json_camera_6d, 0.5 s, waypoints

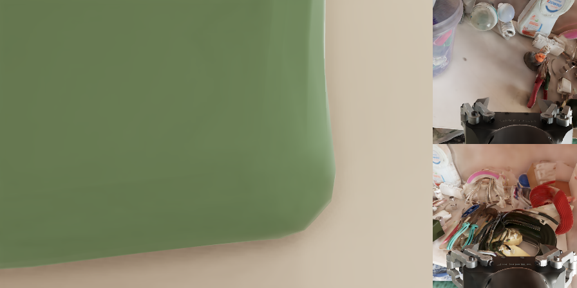R 111 -344 1077, -76 36 54, -29 -93 21, 104. L 84 207 972, -58 -8 81, -4 -99 -12, 83. Camera 1142, 0 -24 -97
{"right": {"position": [0.111, -0.344, 1.077], "rotation": [-0.578, -0.010, -0.816, -0.286, -0.934, 0.214], "gripper": 0.104}, "left": {"position": [0.084, 0.207, 0.972], "rotation": [-0.812, 0.103, -0.574, -0.039, -0.992, -0.124], "gripper": 0.083}}

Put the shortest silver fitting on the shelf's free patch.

{"right": {"position": [0.111, -0.344, 1.077], "rotation": [-0.578, -0.010, -0.816, -0.286, -0.934, 0.214], "gripper": 0.104}, "left": {"position": [0.055, 0.144, 1.008], "rotation": [-0.857, 0.340, -0.388, -0.269, -0.936, -0.228], "gripper": 0.070}}
